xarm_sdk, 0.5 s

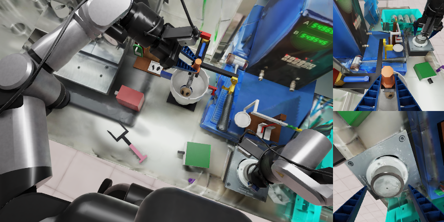R 262 -288 140, -8 -13 -99, 90 -44 -1, 82. L 481 31 284, -1 -86 -52, -100 0 1, 25. Camera 159 44 882, 26 3 -96, 33 -94 6
right.set_servo_cartesian([262.3, -287.8, 140.2, -179.3, 8.8, 64.3])
right.set_gripper_position(687)
left.set_servo_cartesian([481.0, 31.2, 284.1, 178.7, -58.8, -88.9])
left.set_gripper_position(208)

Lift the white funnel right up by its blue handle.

right.set_servo_cartesian([266.8, -283.3, 171.9, -179.5, 7.2, 64.2])
right.set_gripper_position(352)
left.set_servo_cartesian([481.5, 39.1, 288.8, 178.7, -59.3, -89.3])
left.set_gripper_position(339)
